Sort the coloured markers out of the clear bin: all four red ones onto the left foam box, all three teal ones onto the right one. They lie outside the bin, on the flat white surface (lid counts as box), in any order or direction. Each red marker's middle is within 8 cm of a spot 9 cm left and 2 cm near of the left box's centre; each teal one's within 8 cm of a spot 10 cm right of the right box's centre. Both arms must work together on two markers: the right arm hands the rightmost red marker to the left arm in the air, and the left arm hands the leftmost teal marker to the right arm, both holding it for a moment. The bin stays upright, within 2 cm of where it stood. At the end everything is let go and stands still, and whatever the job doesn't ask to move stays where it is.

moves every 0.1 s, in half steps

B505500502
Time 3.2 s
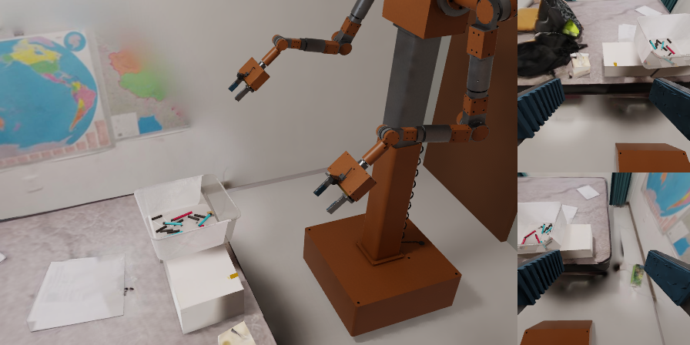C534 R470737744429567476467499594088e593701793 L549748567430566475467501594088e677703607 E500552

L497496503 B510499501
L497496503 B515499500
B518499500
B519499500
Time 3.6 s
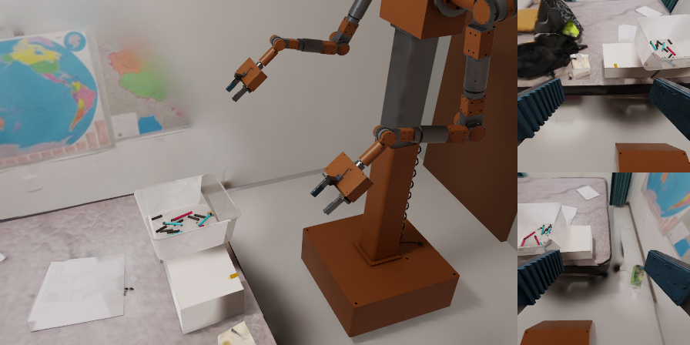C534 R467738743429567476467499594088e590701792 L546748566430566475467501594088e674703606 E500552

B519499500
B518499500
B518499500
B518499501
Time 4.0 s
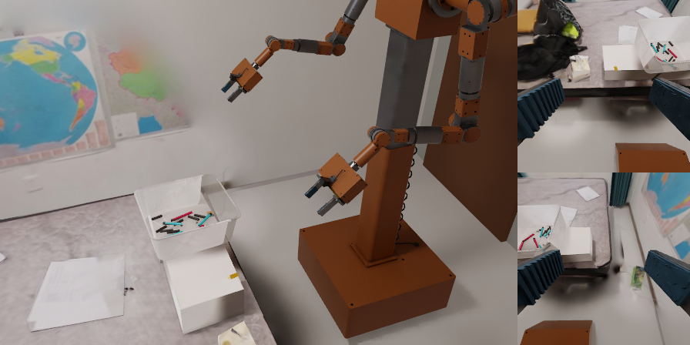C534 R462738742429567476467499594088e585701790 L541748564430566475467501594088e669703604 E500552

B519499501
B519498500
B519498500
B519498500
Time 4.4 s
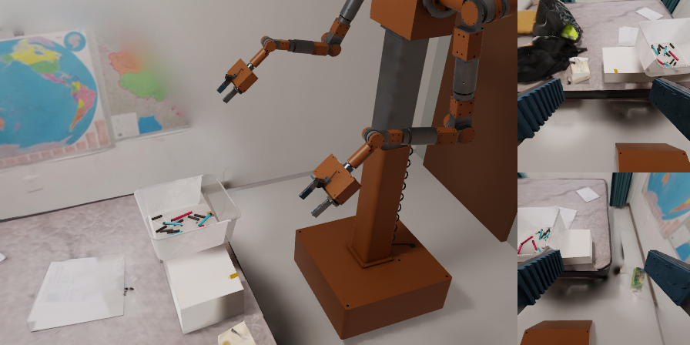C534 R457738740429567476467499594088e581701789 L536748562430566475467501594088e664703602 E500552

B518499500
B518499500
B518499500
B519499500
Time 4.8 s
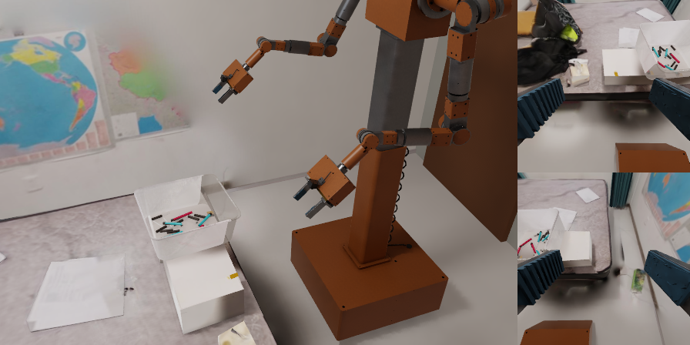C534 R452738738429567476467499594088e576701787 L531748561430566475467501594088e659703601 E500552

B519499500
B519498500
B519498500
B518498500
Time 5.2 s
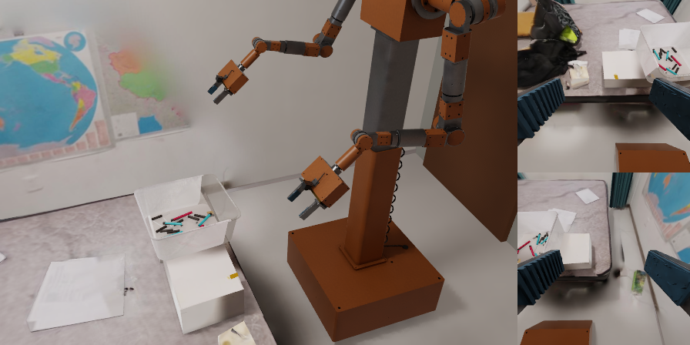C534 R447738737429567476467499594088e571701785 L526748559430566475467501594088e654703599 E500552

B518499500
B518499500
B519499500
B519499500
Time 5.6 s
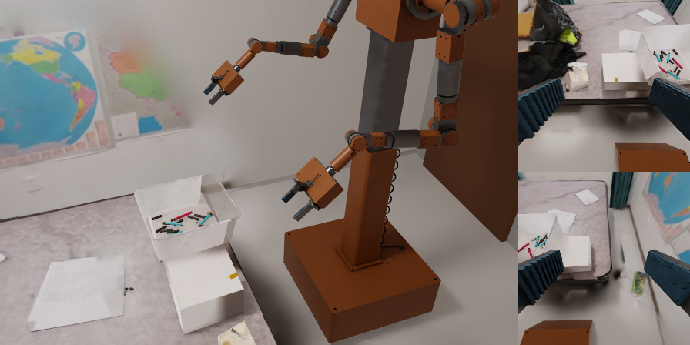C534 R442738735429567476467499594088e566701784 L522748558430566475467501594088e650703598 E500552

B519499500
B519499500
B518498500
B518498500
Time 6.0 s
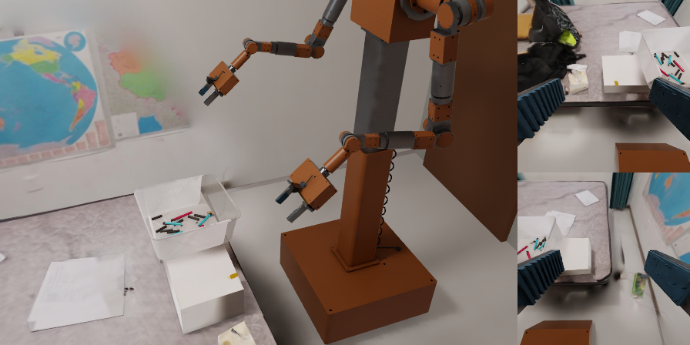C534 R437738734429567476467499594088e561701782 L517748556430566475467501594088e645703596 E500552

B518498500
B519499500
B519499500
B519499500
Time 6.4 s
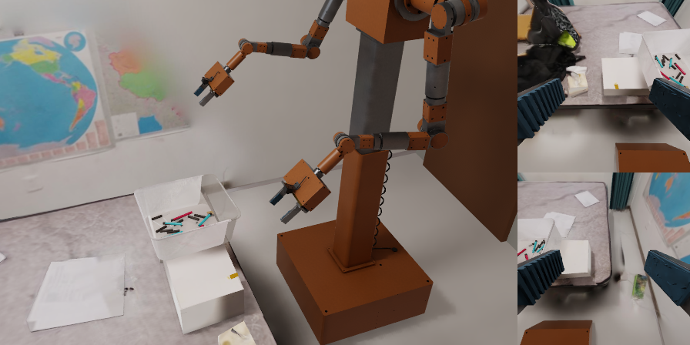C534 R433738732429567476467499594088e556701781 L512748555430566475467501594088e640703595 E500552

B519499500
B519499500
B519499500
B518498500
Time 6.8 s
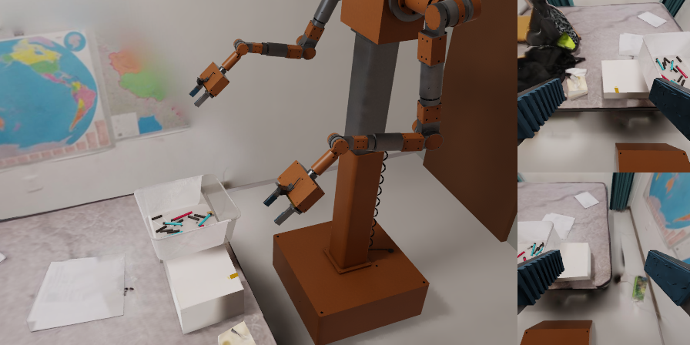C534 R428738731429567476467499594088e551701779 L507748553430566475467501594088e635703593 E500552

B518498500
B518498500
B519499500
B519499500
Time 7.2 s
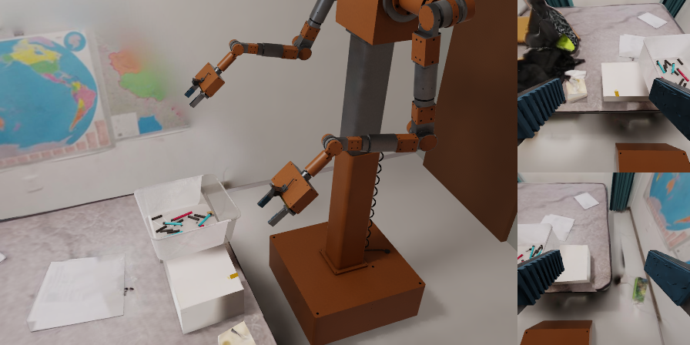C534 R423738729429567476467499594088e546701778 L502748552430566475467501594088e630703592 E500552

B519499500
B519499500
B518499500
B518499500
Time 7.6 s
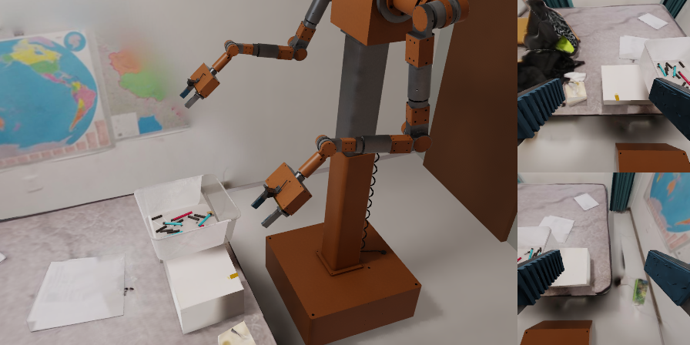C534 R418738727429567476467499594088e542701776 L497748550430566475467501594088e625703590 E500552

B518498500
B519498500
B519498500
B519499500
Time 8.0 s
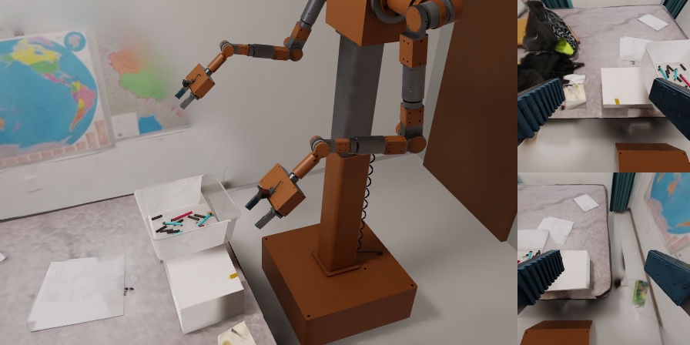C534 R413738726429567476467499594088e537701775 L492748548430566475467501594088e620703588 E500552

B519499500
B518499500
B518499500
B518499500
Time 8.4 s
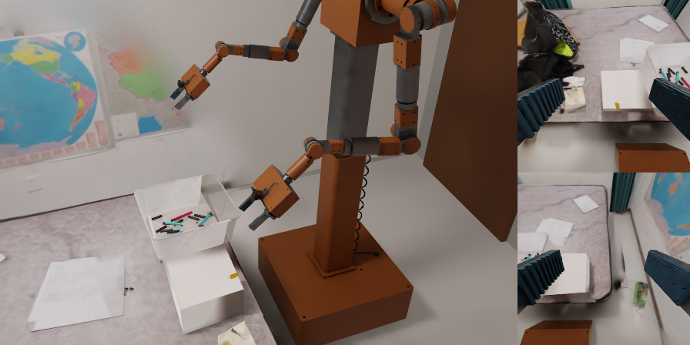C534 R408738724429567476467499594088e532701773 L487748547430566475467501594088e615703587 E500552

B519499500
B519498500
B519498500
B519498500
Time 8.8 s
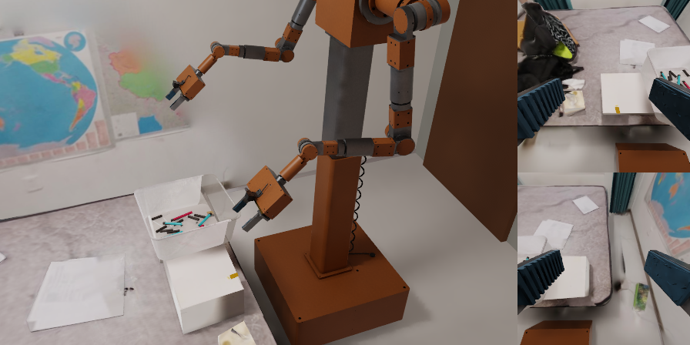C534 R403738723429567476467499594088e527701771 L482748545430566475467501594088e611703585 E500552

B519499500
B519499500
B518499500
B518499500
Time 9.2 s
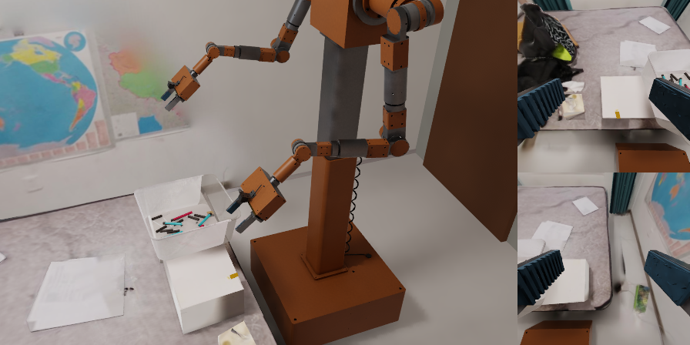C534 R398738721429567476467499594088e522701770 L478748544430566475467501594088e606703584 E500552

B518499500
B519499500
B519498500
B519498500
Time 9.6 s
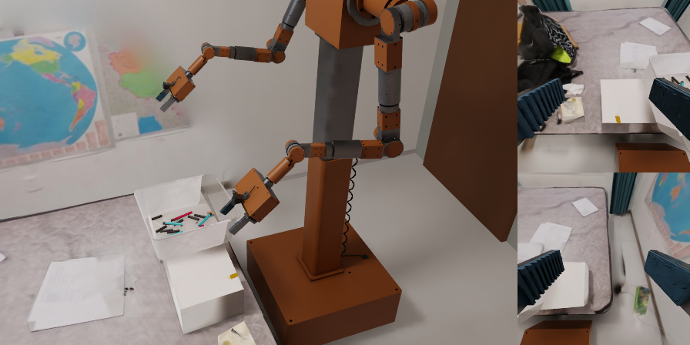C534 R394738720429567476467499594088e517701768 L473748542430566475467501594088e601703582 E500552

B519498500
B518499500
B518499500
B518499500
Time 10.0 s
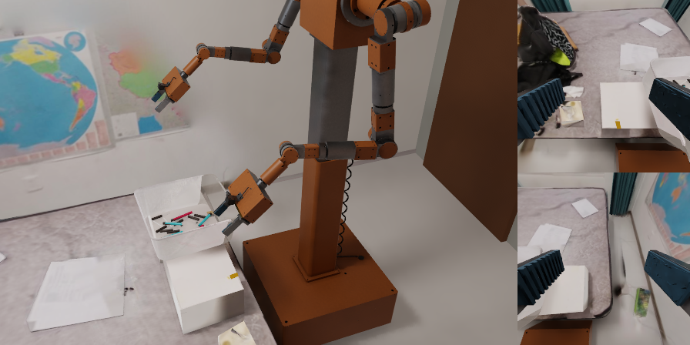C534 R389738718429567476467499594088e512701767 L468748541430566475467501594088e596703581 E500552

B519499500
B519499500
B519499500
B519498500
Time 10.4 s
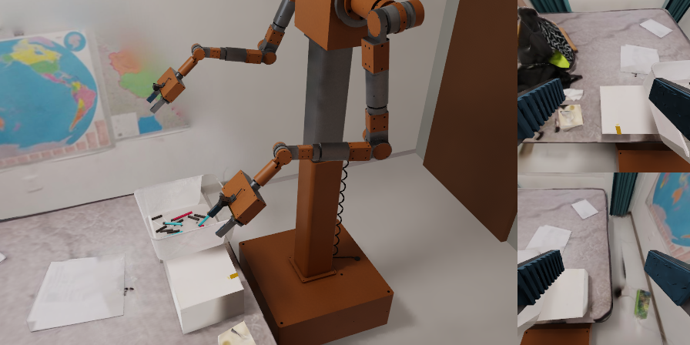C534 R384738717429567476467499594088e507701765 L463748539430566475467501594088e591703579 E500552

B519498500
B518498500
B518499500
B518499500
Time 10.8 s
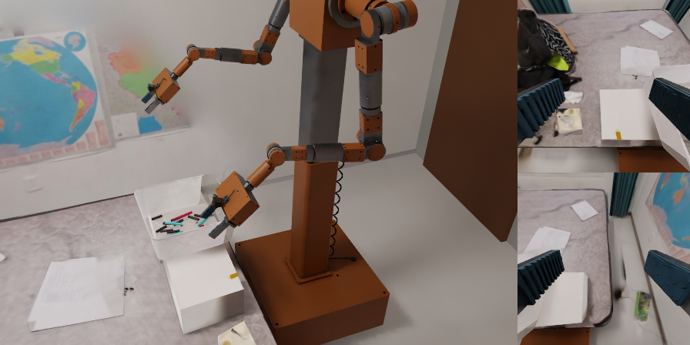C534 R379738715429567476467499594088e503701764 L458748538430566475467501594088e586703578 E500552

B519499500
B519499500
B519499500
B519499500
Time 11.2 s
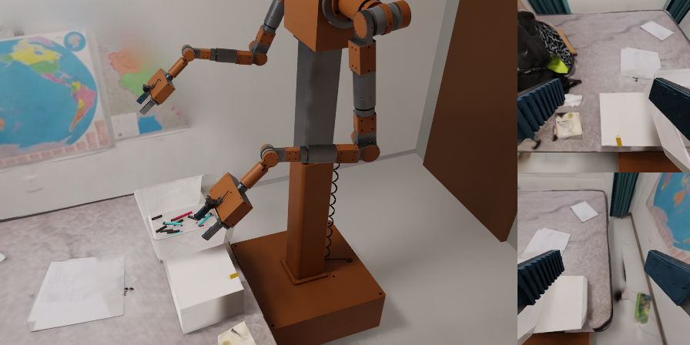C534 R374738713429567476467499594088e498701762 L453748536430566475467501594088e581703576 E500552

B518498500
B518498500
B518498500
B519499500
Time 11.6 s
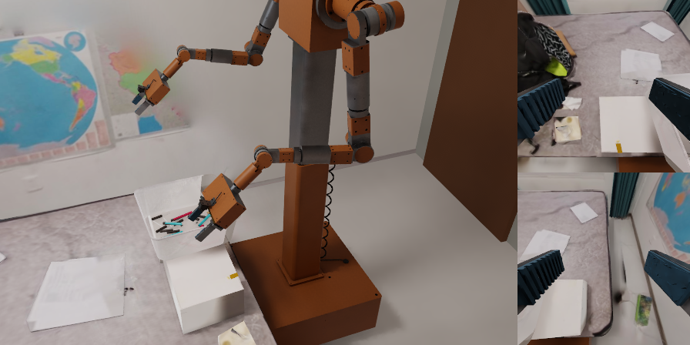C534 R369738712429567476467499594088e493701761 L448748534430566475467501594088e577703574 E500552

B519499500
B519499500
B514499500
B509499500
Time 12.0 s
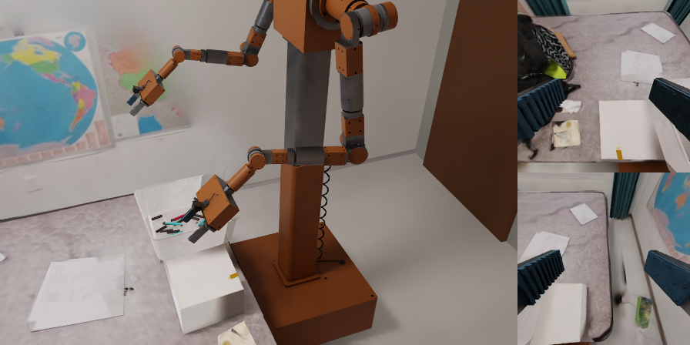C534 R365738710429567476467499594088e489701759 L444748533430566475467501594088e572703573 E500552

hold
hold
hold
hold
R508498496501500498500 L499500502501504496500
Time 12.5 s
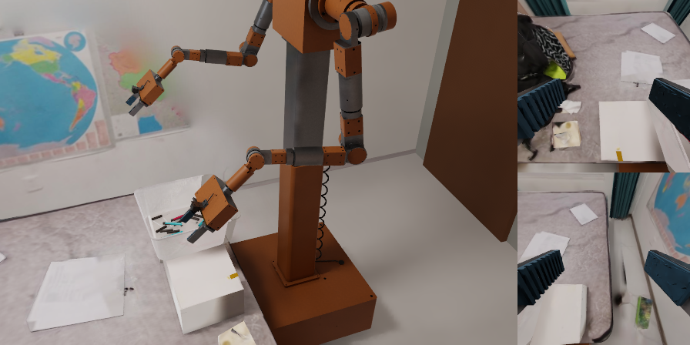C534 R364737710430567476467499594088e488701759 L443749533430567475467500594088e571703571 E500552

R513494492502498494500 L501500504503510492500
R529486483505496491500 L494494523504520484500
R543482475507494487500 L489490543504530476500
R557476465509490482460 L481480565506538470460
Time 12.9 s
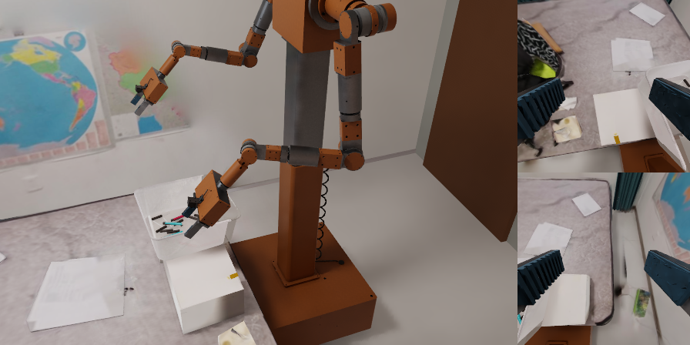C534 R373735706437574477463498593083e487701756 L442748541438578490484500599083e565701560 E500552

R567470460511490476460 L476474585508542467460
R576464453511490474460 L469466599507542469462
R582460449514488473471 L468464612507542469475
R585460448514486473483 L466462619500536464487
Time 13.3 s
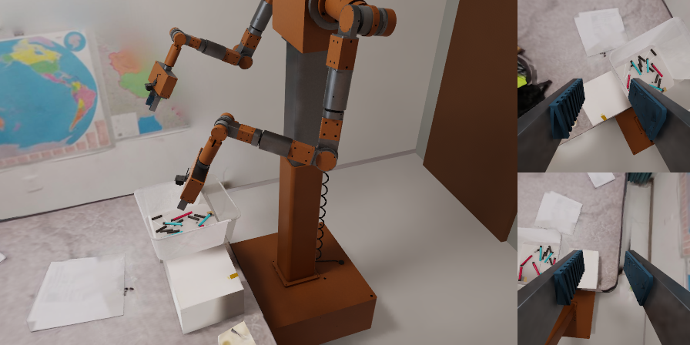C534 R391728697457588481455497589041e481699748 L437742563461591510513495599044e542693552 E500552

R585460448512486472494 L464460623495528462495
R582462451511488474500 L467462622482516455500
R573464452511490476500 L469462610469506451500
R561470460509490480500 L472464596465504451500
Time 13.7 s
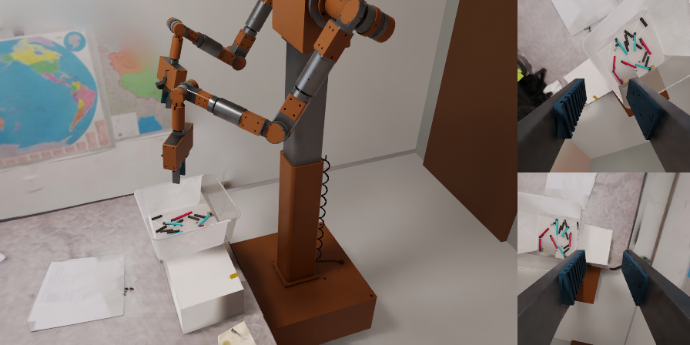C534 R409721687477596486446499584038e475696736 L431736587497600496522504598041e508679569 E500552

R550474467508492484500 L477470581464502453500
R534484476506494489500 L483474560472500465500
R521488482502496494500 L491480537479500475500
R511494493 L495488515490500488500
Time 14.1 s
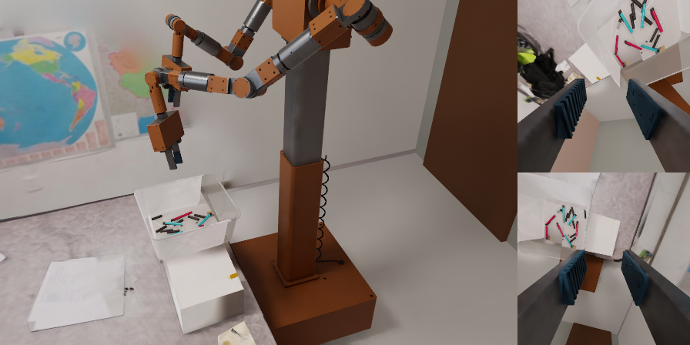C534 R416718683485598489443500582038e473693731 L428733599520595477524517595041e488657590 E500552

L502494501
L503498497
L503498497
L504498495
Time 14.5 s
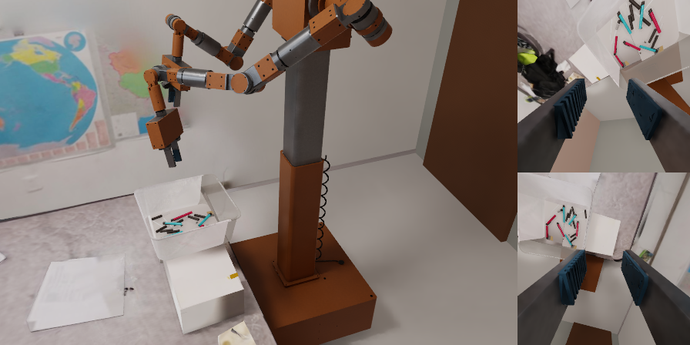C534 R416718683486598489443500582038e473693731 L428732599520595477524518595041e486655592 E500552

L503498497
hold
hold
R500514500e498514499 L501514498e501514498
R498528499e498528499 L501528498e501528498
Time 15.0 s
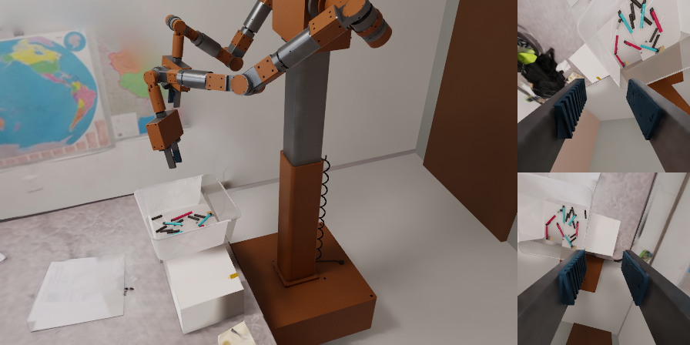C534 R416719683485598489443500582038e473695730 L428734599521595477524518595041e486657591 E500552

R500536500e500534500 L500536500e500536500
R500536500e500534500 L500536500e500536500
R500536500e500534500 L500534500e500536500
R500534500e500534500 L500534500e500536500
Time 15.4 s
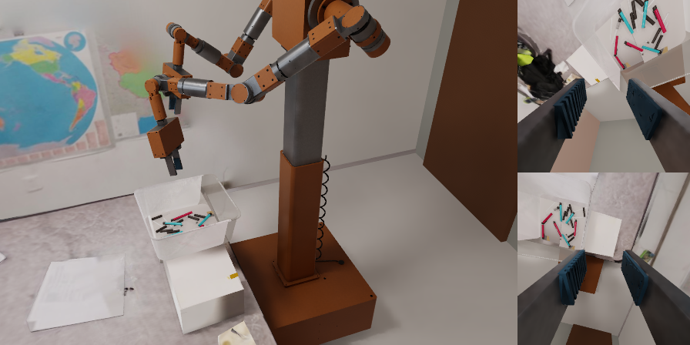C534 R416727683486598489443500582038e472702730 L428741599521595477524518595041e486664591 E500552

R500534500e500534500 L500534500e500534500
R500536500e500534500 L502534501e501534498
R500536500e500534500 L500534500e500536500
R502536501e501536498 L500536500e500536500
